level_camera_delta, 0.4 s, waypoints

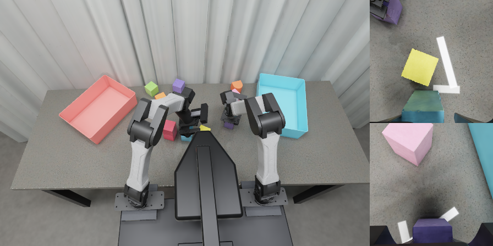R 216 1030 595, 23 86 45, 92 -4 -40, 40. L -10 967 520, 40 91 -7, -10 -3 -99, 74. Camera 1062, -2 87 50, 100 2 0

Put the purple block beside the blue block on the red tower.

R449391499507457504488 L453409502515490492500
